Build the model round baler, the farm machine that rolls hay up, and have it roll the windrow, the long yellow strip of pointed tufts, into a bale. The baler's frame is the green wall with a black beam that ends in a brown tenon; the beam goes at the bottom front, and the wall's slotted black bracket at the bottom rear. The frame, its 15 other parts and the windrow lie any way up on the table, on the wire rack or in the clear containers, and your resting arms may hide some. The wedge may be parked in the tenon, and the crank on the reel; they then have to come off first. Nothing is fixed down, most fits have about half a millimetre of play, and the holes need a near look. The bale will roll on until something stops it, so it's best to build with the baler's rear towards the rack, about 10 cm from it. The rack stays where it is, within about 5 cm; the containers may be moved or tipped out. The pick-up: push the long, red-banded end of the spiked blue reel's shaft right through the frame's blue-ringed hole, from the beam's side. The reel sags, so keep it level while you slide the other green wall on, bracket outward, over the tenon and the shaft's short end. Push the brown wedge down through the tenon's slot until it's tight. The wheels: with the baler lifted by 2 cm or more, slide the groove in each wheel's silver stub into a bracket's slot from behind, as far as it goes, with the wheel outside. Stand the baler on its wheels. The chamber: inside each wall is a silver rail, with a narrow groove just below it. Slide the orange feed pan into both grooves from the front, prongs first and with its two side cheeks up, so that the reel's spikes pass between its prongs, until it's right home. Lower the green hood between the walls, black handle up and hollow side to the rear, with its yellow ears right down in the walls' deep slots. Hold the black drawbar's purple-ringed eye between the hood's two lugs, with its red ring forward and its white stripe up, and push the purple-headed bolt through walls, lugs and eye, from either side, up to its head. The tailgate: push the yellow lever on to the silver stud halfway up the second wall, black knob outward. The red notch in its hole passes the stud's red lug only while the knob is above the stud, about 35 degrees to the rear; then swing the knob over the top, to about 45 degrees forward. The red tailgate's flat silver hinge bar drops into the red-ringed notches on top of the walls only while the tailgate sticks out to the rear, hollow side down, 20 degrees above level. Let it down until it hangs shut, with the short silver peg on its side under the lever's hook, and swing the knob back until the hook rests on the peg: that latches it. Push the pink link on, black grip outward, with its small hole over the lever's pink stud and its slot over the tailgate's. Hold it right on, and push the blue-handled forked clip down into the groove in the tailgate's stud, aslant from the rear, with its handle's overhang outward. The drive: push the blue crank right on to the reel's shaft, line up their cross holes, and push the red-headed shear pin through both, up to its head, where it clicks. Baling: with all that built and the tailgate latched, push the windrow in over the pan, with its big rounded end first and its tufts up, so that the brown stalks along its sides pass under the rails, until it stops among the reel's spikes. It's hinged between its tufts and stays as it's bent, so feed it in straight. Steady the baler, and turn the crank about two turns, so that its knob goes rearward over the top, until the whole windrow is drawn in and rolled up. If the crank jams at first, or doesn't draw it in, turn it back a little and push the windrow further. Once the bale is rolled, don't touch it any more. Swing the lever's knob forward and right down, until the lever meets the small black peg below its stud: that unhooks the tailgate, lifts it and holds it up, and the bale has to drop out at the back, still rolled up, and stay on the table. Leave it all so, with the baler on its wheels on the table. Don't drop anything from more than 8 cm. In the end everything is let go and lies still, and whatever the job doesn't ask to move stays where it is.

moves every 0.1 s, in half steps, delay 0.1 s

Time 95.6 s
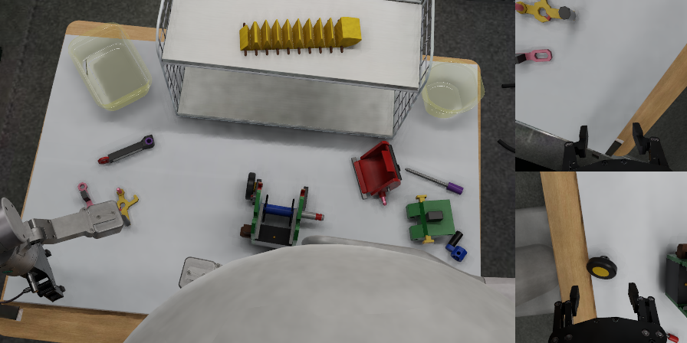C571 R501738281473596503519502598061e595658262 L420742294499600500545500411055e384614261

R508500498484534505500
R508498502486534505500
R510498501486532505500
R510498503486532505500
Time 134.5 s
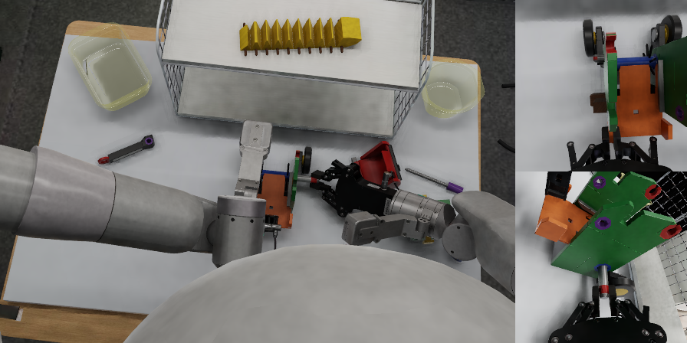C571 R525748336417536542508433574011e592659264 L497743317503595532600500491005e429637298

L501500514
L501500510
L500500508e494508492
L501500510e494510492
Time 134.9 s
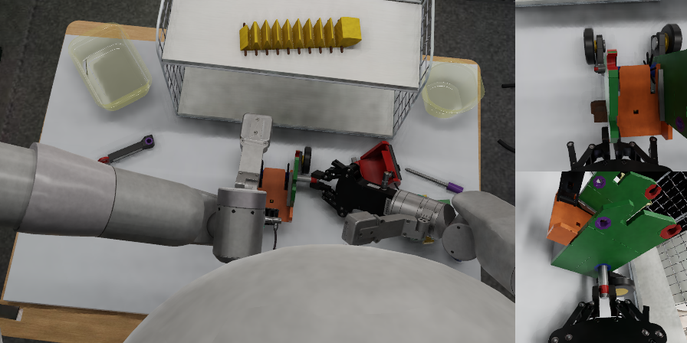C571 R525748336417536542508433574011e592659264 L497743320503595532600500490005e429637298

L500500508
L500500508
L498500506
L498500506
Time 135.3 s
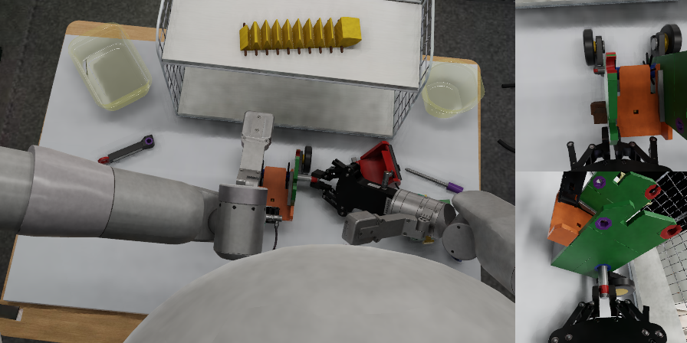C571 R525748336417536542508433573011e592659265 L498743320503595531600500490004e429638297

L498500506
L498500504
L498500504
L498500504
L498500504
L498500504
L498500504
L498500504
L498500504
L498500504
R500500500500500500514 L500500500
R502500502500500500508 L500500496
R510498497500500500505 L500500496500500500514
R518494499 L500500496498500500506
R530488494 L500490492
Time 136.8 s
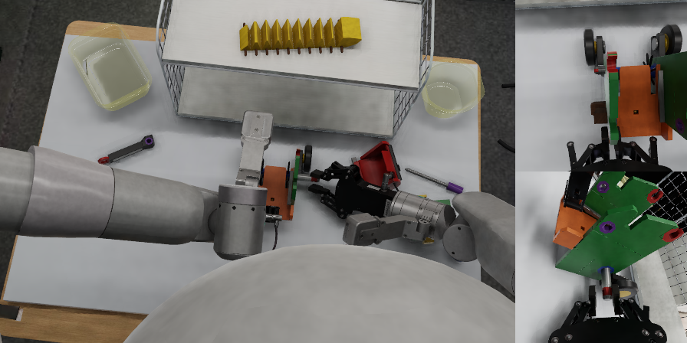C571 R525748335416536541508433574019e593659264 L498743321503595532600500491009e428638297

R540486496 L497480488
R548484493494516500500 L499466484
R550484491486530505500 L499458482
R553482481482534507500 L497452490504512496500e466480494
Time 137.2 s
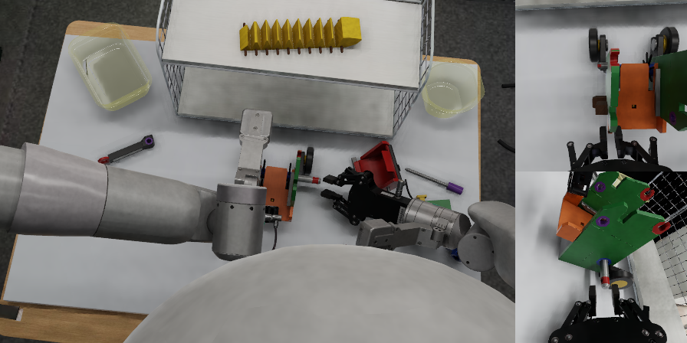C571 R530746332418536545513436576018e601655260 L497738319503595531600500491009e426636297

R555484477482534507500 L496448498508522492500e451472491
R557482475484534507500 L490444501507528490500
R559480475484536507500 L488438503509532487500
R561480472482536507505 L482442505511532487500
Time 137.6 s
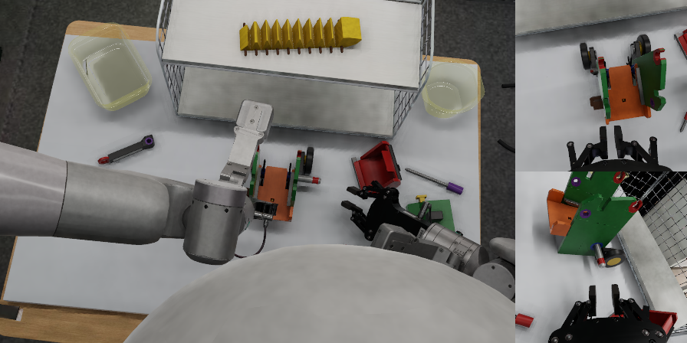C571 R539742326428538558535447578018e613650251 L497726320515592535597494475009e417629295

R561480472482534509505e543472441 L480448503511532489500
R560480470482534507507e539472444 L478458503509532489507
R560482466480536507505 L478462505509532487507e437470454
R558482469482534507507 L476472505511532489508e443476449
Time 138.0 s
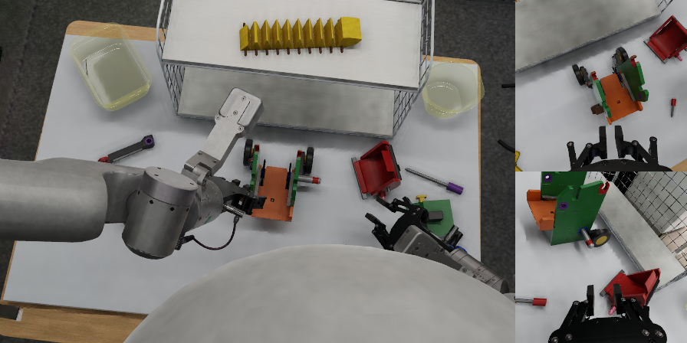C571 R549738319440542568556461573024e621645240 L494716322532587538587489451012e404620289

R558482471482534507505 L478478503509530489500
R559482473482534507500 L478486501509530487505
R557484473482534505500 L476492505511530487500
R553486477482534505500 L474502507509530489505
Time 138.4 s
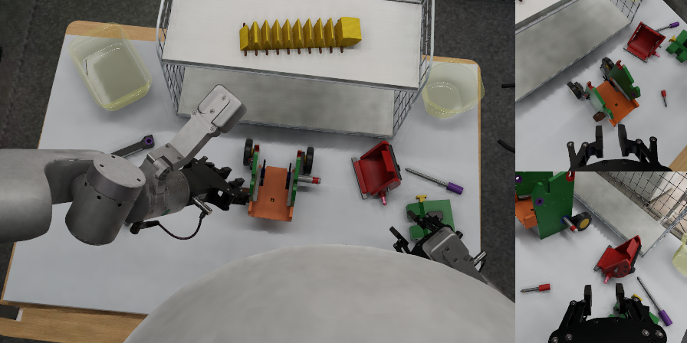C571 R559734312454548575574474562029e626638233 L491711324550579536571487431020e395616281

R549486477482534507500 L478508507509530489500
R547490481482532507500 L480516509511530489505
R543492483482532505500 L480524505509530489500
R539494490482534505500 L482532503509530489505
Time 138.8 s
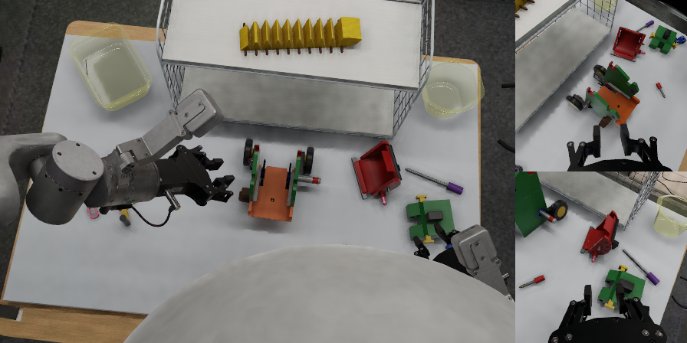C571 R567732307469556577588487545029e629632229 L488712326564571529551488415025e393615277

R534496492482534507500 L486540503509532487500e511530509
R528502498482532507500 L492550500509532487500e519540517
R524504503482532507500 L494556500509530489500
R517508511484532507500 L500562498509532489500
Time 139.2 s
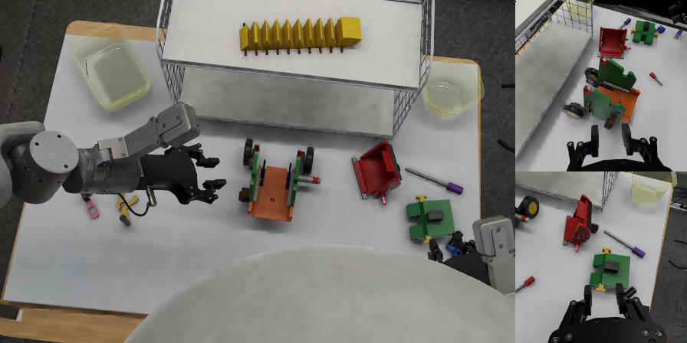C571 R573732305484565574597497524029e630630227 L486719328576562518529492405029e396620280

R509512518484532507500e490524501 L502568498509532489500
R501506516490518505500e492520498 L506572496509528489500
R498502504496504500500 L508566494508524492500
R506504500 L508558494504520494500
